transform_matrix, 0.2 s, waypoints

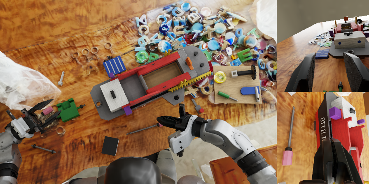R 202 -64 122, 23 84 -49, 65 24 72, 0. L 225 251 138, 62 -78 6, -76 -62 -20, 36. Camera 117 -2 846, 23 1 -97, 4 -100 0
right matrix: -0.723 0.651 0.230 0.202 0.486 0.244 0.839 -0.064 0.491 0.718 -0.493 0.122; gripper: 0.000
left matrix: -0.189 -0.761 0.621 0.225 -0.081 -0.618 -0.782 0.251 0.979 -0.198 0.055 0.138; gripper: 0.036

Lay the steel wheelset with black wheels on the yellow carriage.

right matrix: -0.725 0.658 0.206 0.197 0.465 0.245 0.851 -0.062 0.509 0.712 -0.483 0.123
left matrix: -0.191 -0.737 0.648 0.222 -0.146 -0.632 -0.761 0.257 0.971 -0.240 0.013 0.139
